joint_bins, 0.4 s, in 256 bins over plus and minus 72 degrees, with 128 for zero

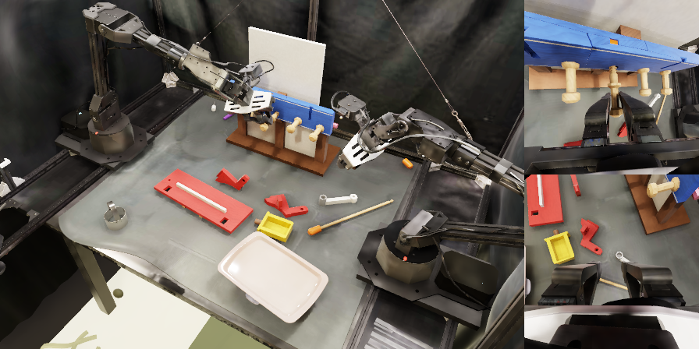R joints -17 -55 52 -1 58 0, 64 -266 214, 18 55 -82, 96 -28 2, 24. L joints 9 11 9 42 50 -111, 180 7 162, 56 -33 -76, 0 -92 40, 12. Camera -682 -461 855, 64 36 -68, 49 -87 0

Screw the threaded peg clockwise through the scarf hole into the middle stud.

128 128 128 128 128 128 105 129 128 128 128 128 129 0
